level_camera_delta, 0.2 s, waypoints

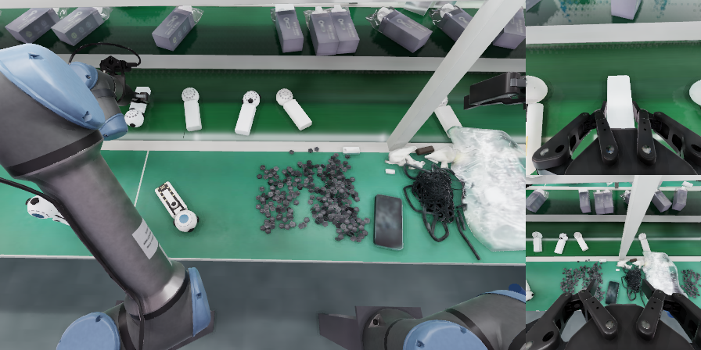R 369 335 292, 2 88 47, 100 -1 -3, 88. L -459 733 665, 1 85 52, 100 0 -2, 51. Camera 752, -1 90 44, 100 1 0

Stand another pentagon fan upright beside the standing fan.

L500496500501500501459
